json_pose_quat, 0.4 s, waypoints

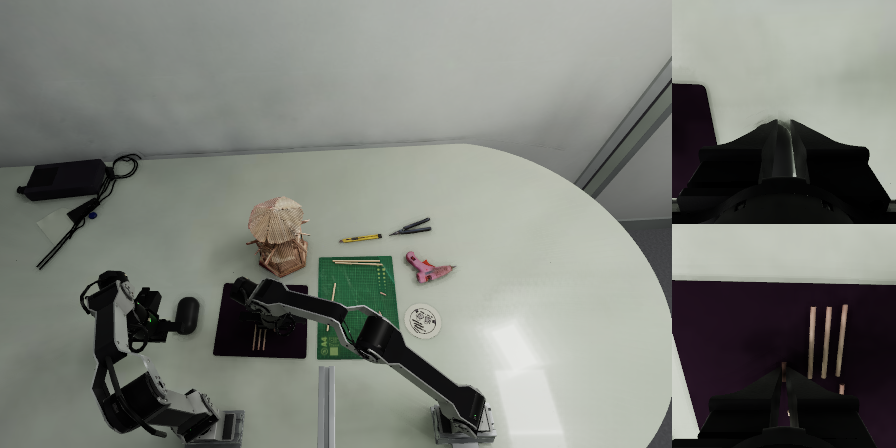R 242 162 16, 6 11 -99, 4 99 11, 3. L 192 428 95, -1 0 -100, 2 100 0, 12. Camera -106 -19 1015, 56 0 -83, -2 -100 -2
{"right": {"position": [0.242, 0.162, 0.016], "rotation": [0.031, 0.020, 0.998, 0.057], "gripper": 0.003}, "left": {"position": [0.192, 0.428, 0.095], "rotation": [0.003, -0.010, -1.000, -0.001], "gripper": 0.012}}

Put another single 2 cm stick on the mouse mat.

{"right": {"position": [0.243, 0.164, 0.017], "rotation": [0.034, 0.016, 0.997, 0.061], "gripper": 0.000}}
